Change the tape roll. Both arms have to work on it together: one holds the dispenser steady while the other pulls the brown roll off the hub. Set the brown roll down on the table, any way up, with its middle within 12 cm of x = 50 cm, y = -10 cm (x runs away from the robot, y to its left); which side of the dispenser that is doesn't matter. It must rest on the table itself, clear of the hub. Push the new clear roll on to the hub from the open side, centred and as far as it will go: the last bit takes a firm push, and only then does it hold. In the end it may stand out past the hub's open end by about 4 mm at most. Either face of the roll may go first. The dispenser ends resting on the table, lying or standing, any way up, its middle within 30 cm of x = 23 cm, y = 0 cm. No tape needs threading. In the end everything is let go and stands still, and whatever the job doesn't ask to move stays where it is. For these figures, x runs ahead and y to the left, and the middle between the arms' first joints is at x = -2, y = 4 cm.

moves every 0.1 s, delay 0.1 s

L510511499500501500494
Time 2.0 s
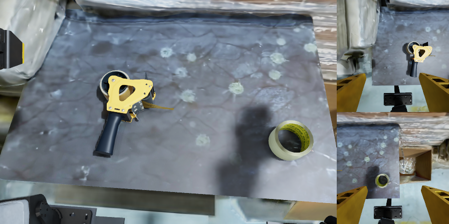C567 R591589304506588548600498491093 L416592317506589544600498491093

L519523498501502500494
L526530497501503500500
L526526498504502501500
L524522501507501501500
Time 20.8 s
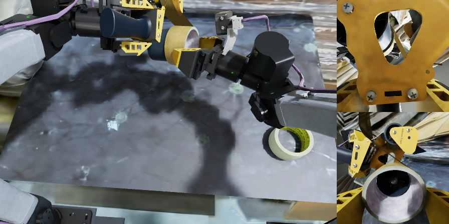C567 R503615338416506554548554569088 L488598336599511498509432573061

R509496493503498501500 L500499497
R507496494503498501500 L500500498
R504497494503499501500
R502497494503499501500
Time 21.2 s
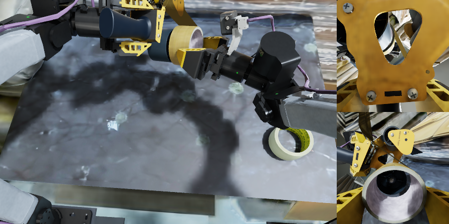C567 R505615338416506554548554570088 L488597335599511497509432573061

R502498494
R502497494
R501497495
R501497498
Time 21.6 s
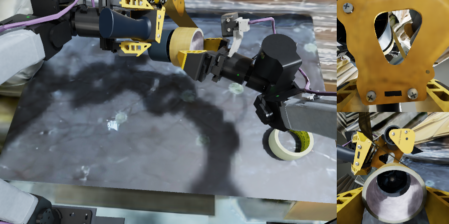C567 R505615336415505553547553570088 L488597335599510497509432573061

R501498499
hold
hold
hold
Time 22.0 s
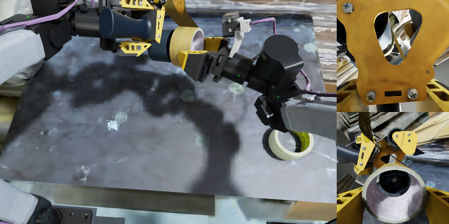C567 R505614336415503553546552572088 L488597335599510497509432573061

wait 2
R514499496498499496500
R528496491497499492500
R526497491497499492500
R521508496494498487500
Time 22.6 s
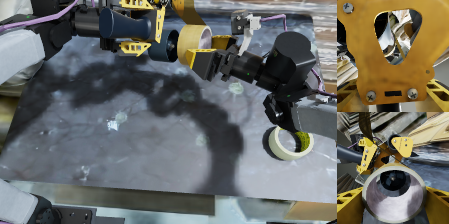C567 R511610335416504554548550572088 L488597335599510497509432573061

R514527501489497482500
R514539508485496476500
R517536515487497474500
R516535515488496473500
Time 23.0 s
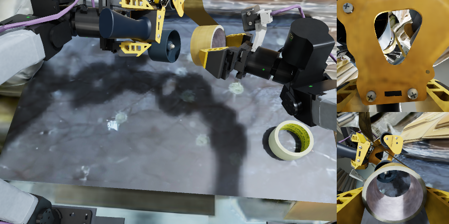C567 R517613336417517553554548569088 L488597335599510497510432573061

R516542513486495473500
R517553513483496472500
R519560513481497471500
R521561512481498470500
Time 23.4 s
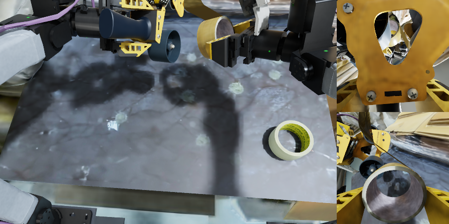C567 R522616343423540550563535569088 L488597335599510497510432573061

R522557511482498470500
R523554510482498470500
R525553509482498470500
R526553507482498470500
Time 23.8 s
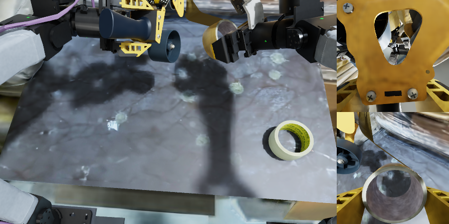C567 R527626350436563544570525567088 L488597335599510497510432573061

R527553505481498470500
R527553504481498470500
R527552504481498470500
R526552501481498470500
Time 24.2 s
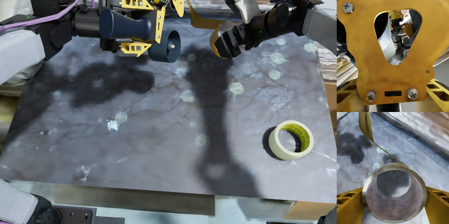C567 R533635357454580538575512565088 L488597335599510497510432573061

R525551499480497470500
R522552494482497475500
R517550489483497480500
R512547484485498485500
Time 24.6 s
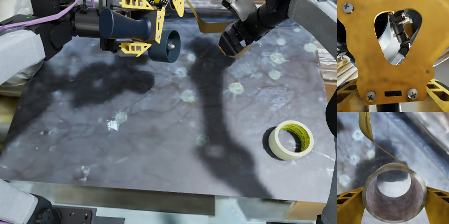C567 R540644363473591532577500564088 L488597335599510497510432573061

R506540486487498489500
R502535487490498492500
R500532487491498494500
R499532487491498495500
